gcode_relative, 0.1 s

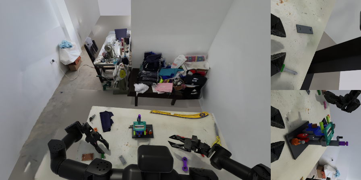R 320 -180 120, 34 86 -39, 93 -37 -1, 29. L 218 311 55, -48 -63 -62, -62 74 -27, 35. Camera -62 75 1182, 63 3 -77, 7 -100 1

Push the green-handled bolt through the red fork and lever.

T1 G91 G1 X0.0 Y1.8 Z0.3 A0.0 B0.0 C0.0 S30.0
T2 G91 G1 X-0.4 Y13.5 Z0.6 A5.2 B-2.6 C-6.1 S36.4
